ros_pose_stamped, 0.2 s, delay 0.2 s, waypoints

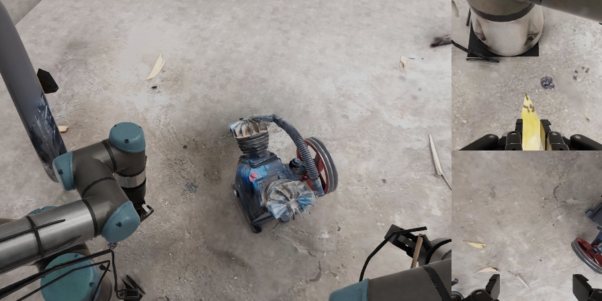R 373 -316 429, 50 -2 -87, 3 100 -1, 87. L 210 292 96, -26 0 -97, 2 100 0, 24. Camera 37 -134 1011, 46 31 -83, 55 -83 0
right_pose: {position: {x: 0.3732, y: -0.3155, z: 0.4286}, orientation: {x: 0.014, y: 0.966, z: -0.009, w: 0.258}}
right_gripper: {position: 0.0873}
left_pose: {position: {x: 0.2099, y: 0.2924, z: 0.0956}, orientation: {x: -0.010, y: -0.991, z: 0.000, w: 0.132}}
left_gripper: {position: 0.0242}

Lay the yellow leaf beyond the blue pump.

left_pose: {position: {x: 0.2121, y: 0.2925, z: 0.1040}, orientation: {x: -0.008, y: -0.991, z: 0.000, w: 0.131}}
left_gripper: {position: 0.0002}
